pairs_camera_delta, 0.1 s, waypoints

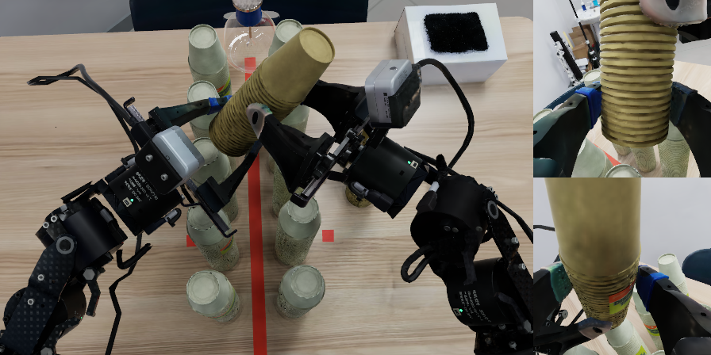R 3 -76 483, -81 -57 16, 52 -57 63, 48. L -22 -57 526, 77 -59 23, 61 79 -2, 45. Camera 818, 0 -31 -95

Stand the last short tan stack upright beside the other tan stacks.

R: position x=+1 y=+0 z=+0 rotation rx=+0.0 ry=-0.3 rz=-0.2 grip=-7 | L: position x=+2 y=+1 z=+0 rotation rx=-0.1 ry=+0.2 rz=+0.4 grip=-6
